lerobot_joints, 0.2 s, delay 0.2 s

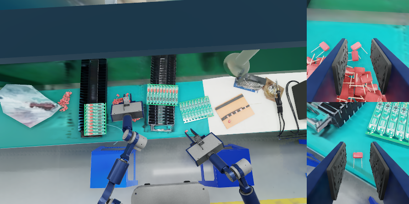R joints -77 84 67 -106 14 69 -4, 524 -102 47, 63 36 -68, 50 -87 0, 27. L joints -128 -110 111 -47 31 51 -43, 739 209 40, 72 5 -69, 7 -100 0, 26. Camera 446 88 1162, 22 -1 -97, -6 -100 0
{"right_j1.pos": -76.6, "right_j2.pos": 84.2, "right_j3.pos": 67.0, "right_j4.pos": -105.6, "right_j5.pos": 14.3, "right_j6.pos": 68.8, "right_j7.pos": -3.7, "right_grip.pos": 31, "left_j1.pos": -128.0, "left_j2.pos": -109.8, "left_j3.pos": 111.0, "left_j4.pos": -46.8, "left_j5.pos": 31.5, "left_j6.pos": 51.3, "left_j7.pos": -43.4, "left_grip.pos": 30}

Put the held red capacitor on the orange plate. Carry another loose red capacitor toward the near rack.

{"right_j1.pos": -76.8, "right_j2.pos": 84.1, "right_j3.pos": 66.8, "right_j4.pos": -105.2, "right_j5.pos": 14.2, "right_j6.pos": 67.6, "right_j7.pos": -4.0, "right_grip.pos": 31, "left_j1.pos": -129.1, "left_j2.pos": -109.6, "left_j3.pos": 111.0, "left_j4.pos": -43.9, "left_j5.pos": 31.6, "left_j6.pos": 49.3, "left_j7.pos": -44.6, "left_grip.pos": 30}
